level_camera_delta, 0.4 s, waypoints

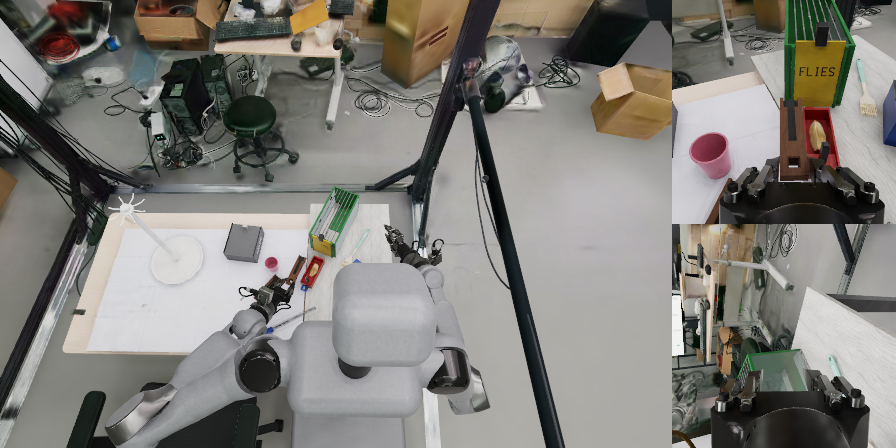R 174 1207 611, -35 45 82, 18 89 -41, 45. L -182 1276 440, 30 64 70, 92 0 -39, 30. Camera 1365, -1 88 47, 100 1 0

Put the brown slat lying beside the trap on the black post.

R500500500500500500499 L504497497500501500488
